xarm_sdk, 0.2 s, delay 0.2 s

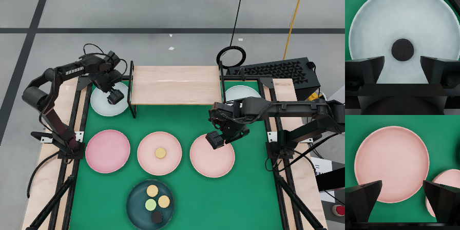R -15 -183 129, -30 26 -92, -44 81 37, 64. L 249 312 60, -2 0 -100, 72 70 -2, 58. Camera -281 8 1018, 41 0 -91, 0 -100 0
right.set_servo_cartesian([-14.6, -183.0, 129.3, 157.8, -7.7, -148.4])
right.set_gripper_position(684)
left.set_servo_cartesian([249.2, 312.3, 59.8, -179.1, -1.1, 134.1])
left.set_gripper_position(615)

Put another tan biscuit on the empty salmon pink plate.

right.set_servo_cartesian([-23.4, -141.5, 156.6, 162.4, -11.0, -139.4])
right.set_gripper_position(678)
left.set_servo_cartesian([249.5, 312.3, 60.0, -179.1, -1.1, 134.1])
left.set_gripper_position(628)
